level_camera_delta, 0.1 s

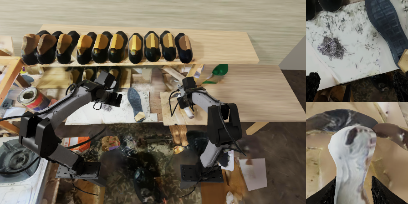R 210 848 540, 2 92 38, 94 -14 30, 42. L -211 759 497, 8 91 40, 98 0 -20, 94. Camera 917, 2 84 54, 100 -2 0

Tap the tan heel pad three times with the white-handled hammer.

R505488511506501499458 L500500500500500500501
